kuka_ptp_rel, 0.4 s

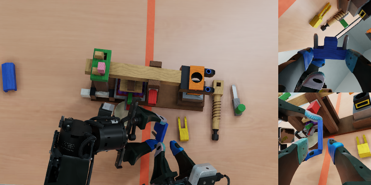R joints -26 8 -30 63 27 11 51, 174 -51 91, 95 29 -11, 19 -83 -52, 26. L joints 7 4 1 77 -74 28 63, 208 -32 85, 19 -84 -51, 73 -22 64, 47. Camera 44 4 914, 29 1 -96, 3 -100 0

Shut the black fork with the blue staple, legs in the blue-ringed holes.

R: PTP_REL {A1 2.64, A2 -0.92, A3 0.22, A4 -1.61, A5 0.77, A6 0.23, A7 -0.94}
R: GRIP(25.7)
L: GRIP(1.6)
